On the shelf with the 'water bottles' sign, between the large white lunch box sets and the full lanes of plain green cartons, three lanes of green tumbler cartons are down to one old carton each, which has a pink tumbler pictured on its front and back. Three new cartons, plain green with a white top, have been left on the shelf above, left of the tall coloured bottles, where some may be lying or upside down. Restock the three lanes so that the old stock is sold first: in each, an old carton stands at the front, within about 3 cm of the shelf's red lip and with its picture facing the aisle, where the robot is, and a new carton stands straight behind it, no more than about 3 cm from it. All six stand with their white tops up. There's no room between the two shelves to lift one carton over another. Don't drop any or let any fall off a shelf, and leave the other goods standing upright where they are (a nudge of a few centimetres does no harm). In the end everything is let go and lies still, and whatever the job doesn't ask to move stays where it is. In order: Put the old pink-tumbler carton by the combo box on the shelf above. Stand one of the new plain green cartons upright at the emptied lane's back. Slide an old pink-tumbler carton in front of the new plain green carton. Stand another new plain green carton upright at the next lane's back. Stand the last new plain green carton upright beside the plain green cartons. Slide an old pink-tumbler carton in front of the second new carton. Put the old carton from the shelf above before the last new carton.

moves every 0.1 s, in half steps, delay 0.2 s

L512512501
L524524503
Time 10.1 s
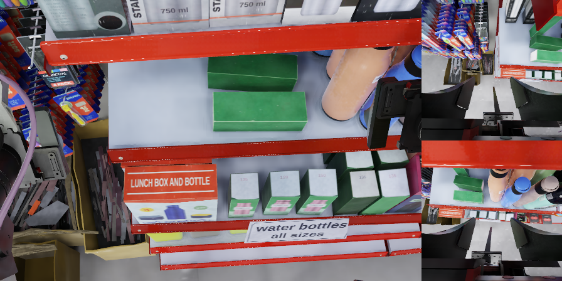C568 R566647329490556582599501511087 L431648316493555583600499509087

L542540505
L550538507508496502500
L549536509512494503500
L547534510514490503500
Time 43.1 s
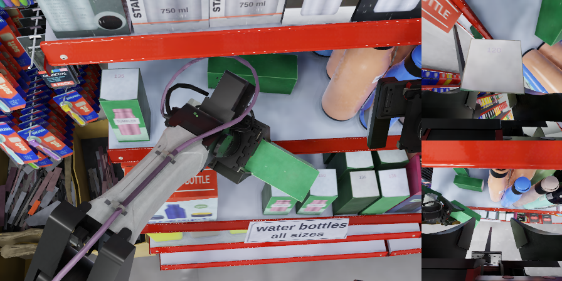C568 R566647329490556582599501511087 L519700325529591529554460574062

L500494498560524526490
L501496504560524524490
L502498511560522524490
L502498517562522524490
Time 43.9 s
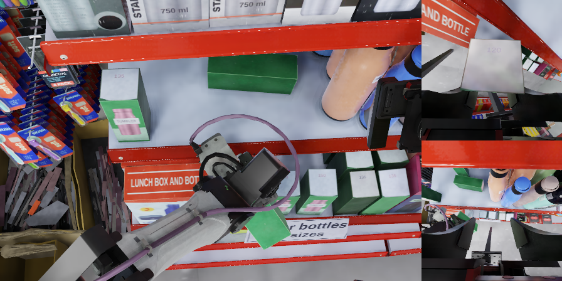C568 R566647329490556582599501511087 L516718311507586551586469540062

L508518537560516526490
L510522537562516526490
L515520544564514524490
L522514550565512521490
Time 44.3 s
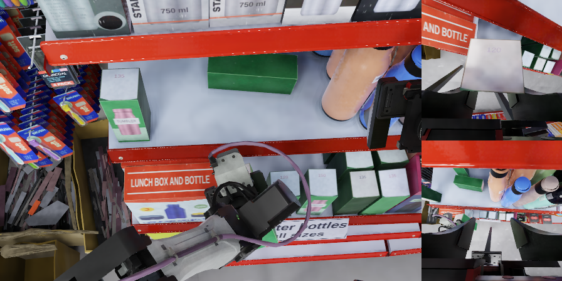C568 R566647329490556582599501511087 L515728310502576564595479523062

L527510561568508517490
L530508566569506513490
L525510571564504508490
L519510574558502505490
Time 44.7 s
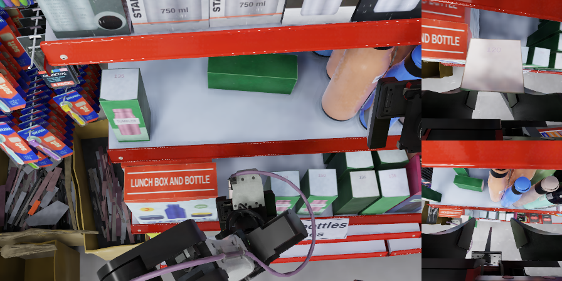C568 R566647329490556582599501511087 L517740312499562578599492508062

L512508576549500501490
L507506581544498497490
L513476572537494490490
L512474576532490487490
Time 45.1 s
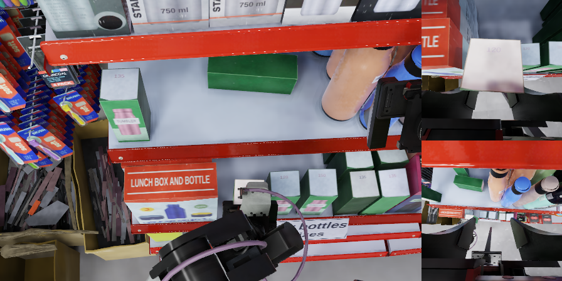C568 R566647329490556582599501511087 L517755316500552585600502499062

L510480576525490487490
L508498575523490487490
L499510569521490490490
L501514562519492490490
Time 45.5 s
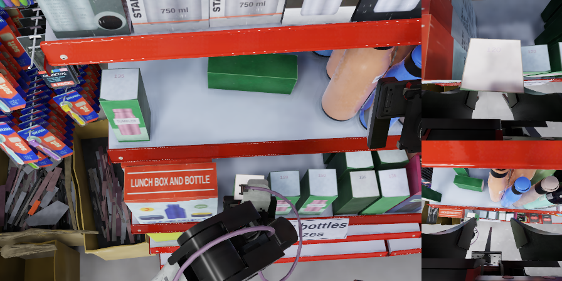C568 R566647329490556582599501511087 L517760323499548588600502500062

L510510557519494488490
L517488551520496486490
L518490541516496485490
L518500531514498485490
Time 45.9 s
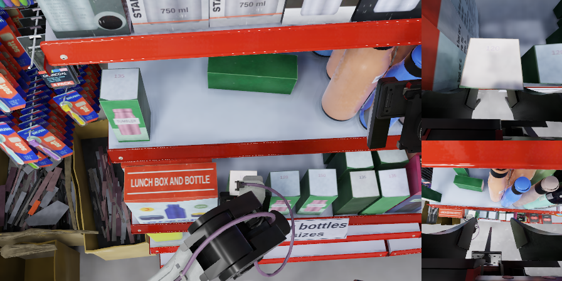C568 R566647329490556582599501511087 L515768328496546589600505502062

L517504524511498486490
L513510515507500487490
L508514508502500490490
L503514503502500492490
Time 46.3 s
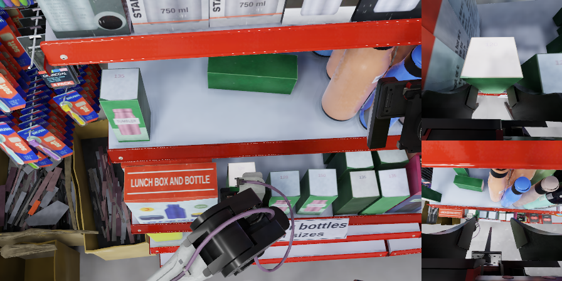C568 R566647329490556582599501511087 L515770332494542590600504504062

L501506504504498493490
L499502504504498493490
L497508503503498495490
L498512502
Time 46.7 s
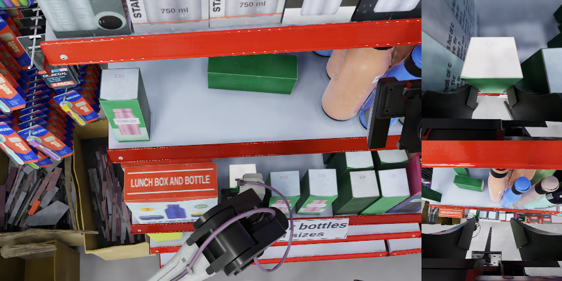C568 R566647329490556582599501511087 L516773331496544590600503503062

L498512502
L498512502
L498512500
L498512500
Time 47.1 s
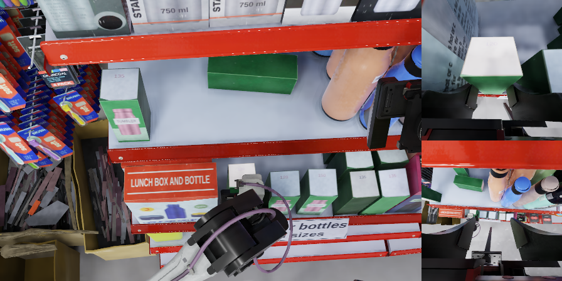C568 R566647329490556582599501511087 L516773332495542591600503505061

L498512500
L498512500
L498512500
L498512500
L498512500
L498512500
L498512500
L498512500
L498512500
L498512500
L500514490
L502514482
L502514480
L501516476
L503518470
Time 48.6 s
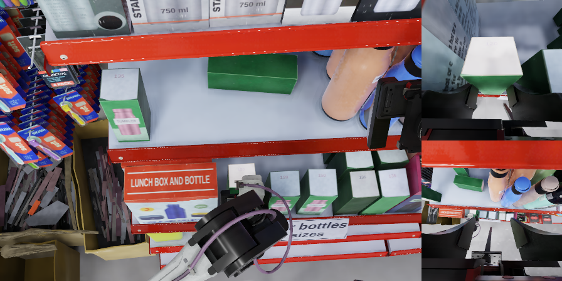C568 R566647329490556582599501511087 L516773331494541591600502505061

L501518467494502499490
L502520464494504499490
L502520462494504501490
L502520464494506501490
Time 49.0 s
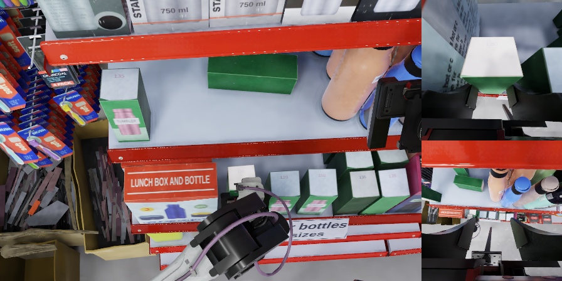C568 R566647329490556582599501511087 L516773331493540591600501507061

L501518466492506500490
L501518469492506500490
L500518471492506500490
L500516471492506500490
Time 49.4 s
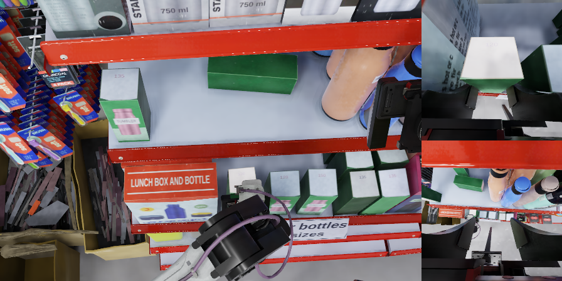C568 R566647329490556582599501511087 L516773330493539592600501507061

L500516471492506500490
L500516473492506500490
L500514480494506501490
L501512484494506501490
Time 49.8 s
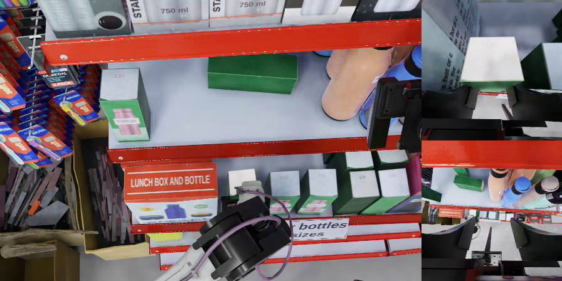C568 R566647329490556582599501511087 L516774328493540591600500507062

L500508490
L497506493
L499504496
L498504498
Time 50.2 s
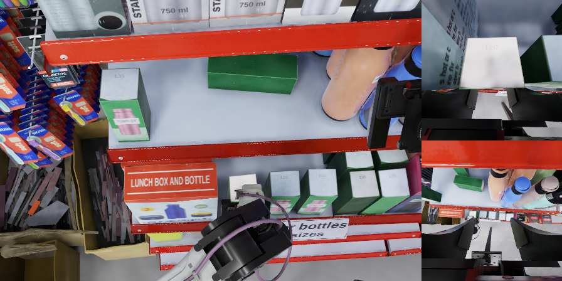C568 R566647329490556582599501511087 L516774327495541591600500506061

hold
hold
hold
hold
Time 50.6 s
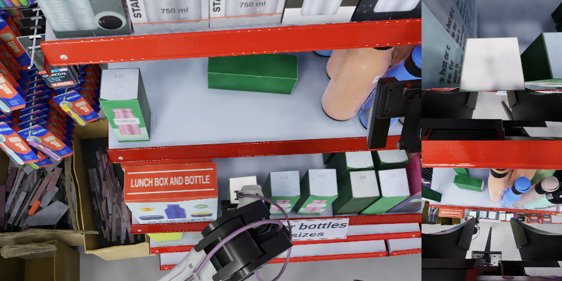C568 R566647329490556582599501511087 L516775326496542591600500505061

hold
L497494505497502503490
L494488509495502505490
L496482520497502503490
L497478530
L500472539502500500490
L502472539
L499472543
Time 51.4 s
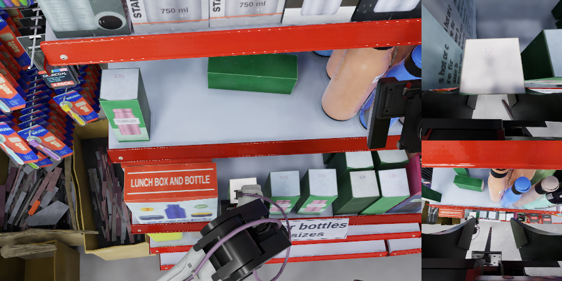C568 R566647329490556582599501511087 L516775326498544590600500502061

L498472547
L496474546504496499490
L494480544507494497490
L493484539507492497490
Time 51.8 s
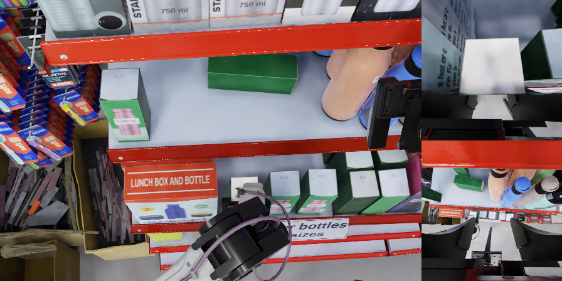C568 R566647329490556582599501511087 L517775326499545589600502500061

L491488539507490497490
L493486539507490497490
L493486539507490497490
L493486539507490497490
L493486539507490497490
L493486539507490497490
L493486539507490497490
L493486539507490497490
L493486539507490497490
L493486539507490497490
L493486539507490497490
L493486539507490497490
L493486539507490497490
L493486539507490497490
L500500500500500500490
hold
hold
L495500505
L497500503
L500500502
L500500500500500500490
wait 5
L502500500500500500522
L500500502500500500522
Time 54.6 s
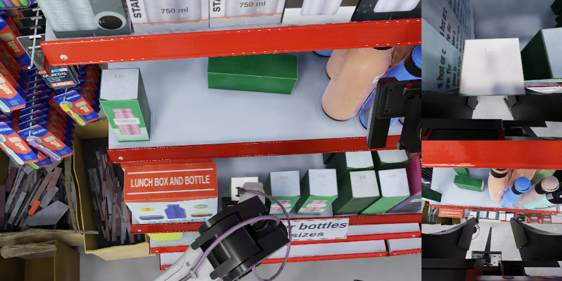C568 R566647329490556582599501511087 L517775326500546589600502499061

L502498502500500500520
L500480516511492496500
L503470525515490495500
L501470525515490495500
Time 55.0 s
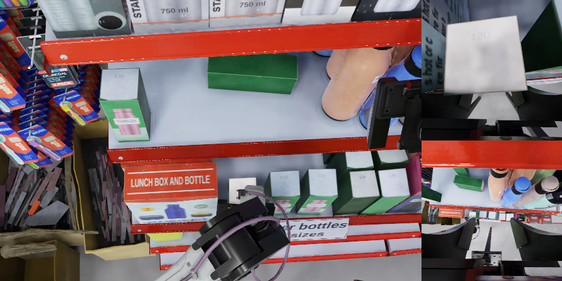C568 R566647329490556582599501511087 L517779323503552585600505494082

L501472525515490495500
L503474515513490495500
L503478503511492494500
L504482491509494496500
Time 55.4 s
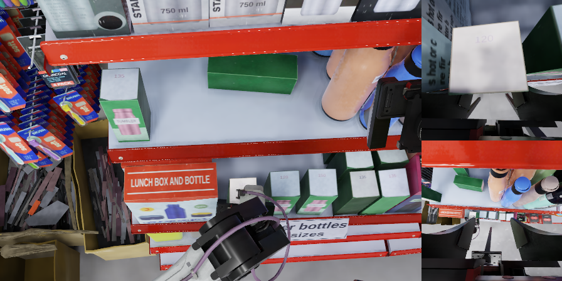C568 R566647329490556582599501511087 L516778324501550587600504496082

L504486480505496495500
L504492474
L503494476
L503496476503496497500
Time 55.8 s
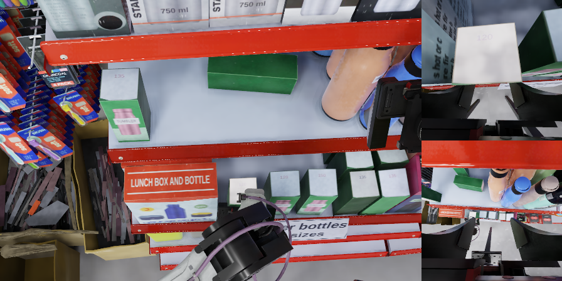C568 R566647329490556582599501511087 L517777321501548588600504497082

L500500473503496497500
L497512477507494497500
L492524480511490498500
L489540483517488498500
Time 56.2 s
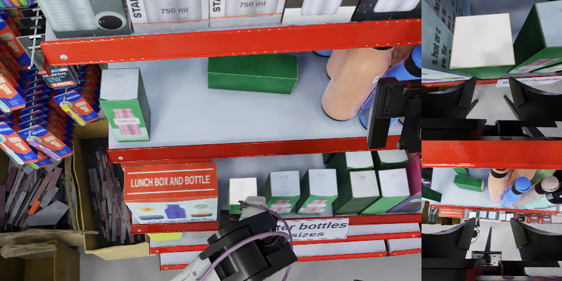C568 R566647329490556582599501511087 L519777318502546589600502497082

L491544486519486496500
L497528493517488496500
L498520500513490495500
L501516506510492494500
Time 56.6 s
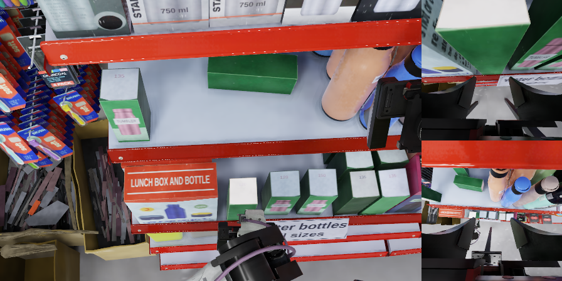C568 R566647329490556582599501511087 L517784314498540592600504501082

L499520504507494495500
L495522503
L497520503
L501518506
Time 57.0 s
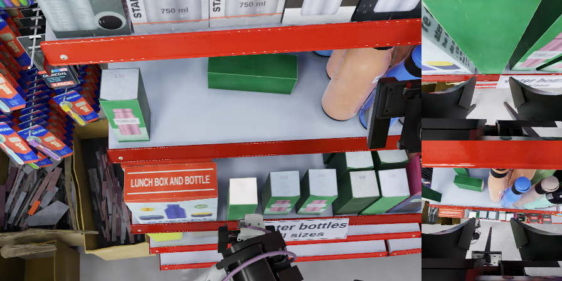C568 R566647329490556582599501511087 L517787315496537593600502503082

L499514506
L496512509
L495512515
L495510513
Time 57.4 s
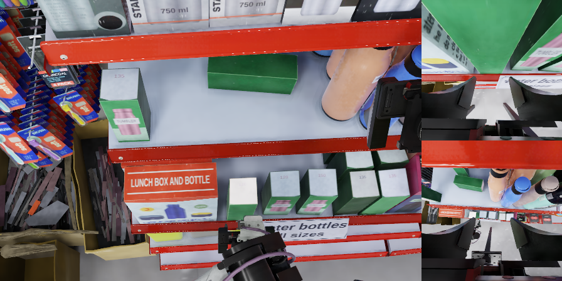C568 R566647329490556582599501511087 L518789315497536593600501503082

L495506511
L492506508
L490506508
L490506508
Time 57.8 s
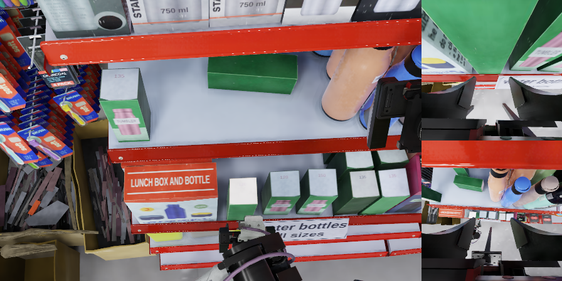C568 R566647329490556582599501511087 L518790315497536593600500503082

L490506508
L492506507
L495504503
hold
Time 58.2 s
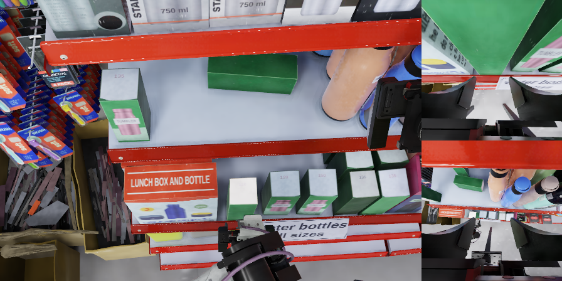C568 R566647329490556582599501511087 L517790316496536593600501504082

hold
hold
L497498497500500498460
L493494492501500494460
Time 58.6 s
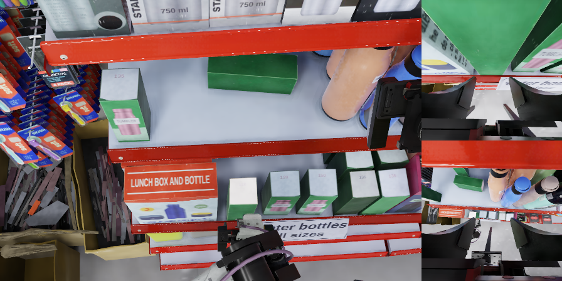C568 R566647329490556582599501511087 L517790316496536593600501504082

L492498492500500498464
L486504491497502503488
L492504510497502503493
L495502532498504502500
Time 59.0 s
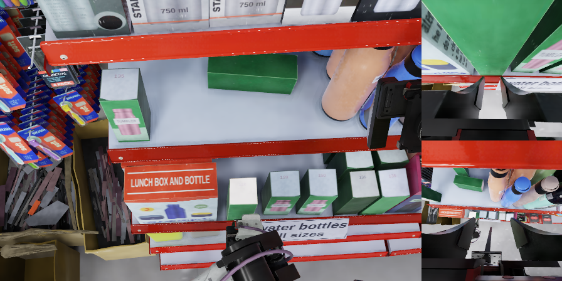C568 R566647329490556582599501511087 L517790316496535594600500504032

L496502548
L502500556
L508498555498506500500
L510498556498506500500
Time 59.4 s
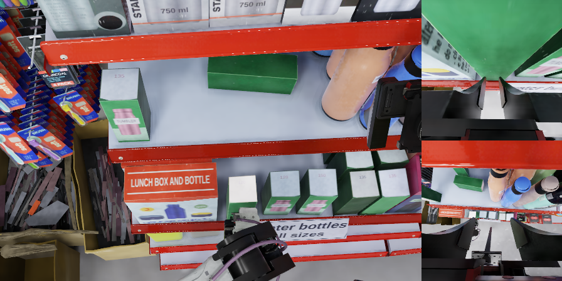C568 R566647329490556582599501511087 L514790322495536593600502505032

L509500553498506500500
L507502551498506500500
L507502534498508500500
L506502530498506500500
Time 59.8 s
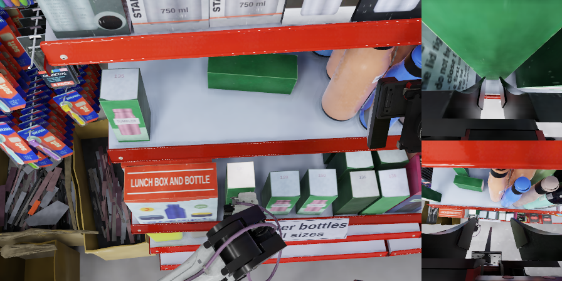C568 R566647329490556582599501511087 L514791331495537593600502505032

L507502526498506500500
L509502526
L509502524
L509500523
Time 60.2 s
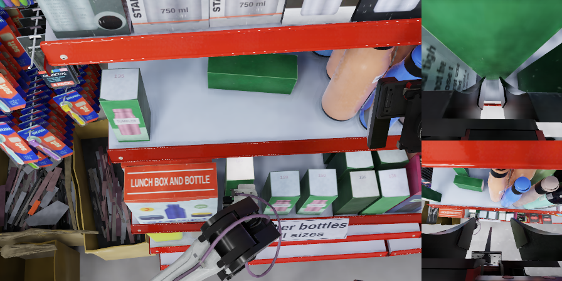C568 R566647329490556582599501511087 L513791335495537593600504504032

L510500521
L510496521500502498500
L512494521501500494500
L511494515
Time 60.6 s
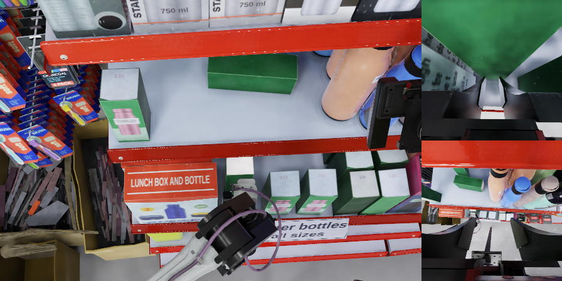C568 R566647329490556582599501511087 L514791338496537593600503503032

L508496508
L507498506
L507498504
L509498504
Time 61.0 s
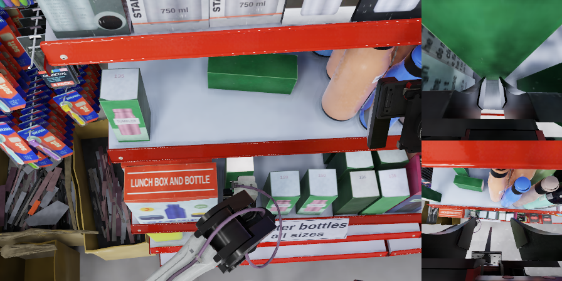C568 R566647329490556582599501511087 L514791339495536593600503504032

L509498504
L507498504
L507498504
L507498504
L507498504
L505498503
L503496503
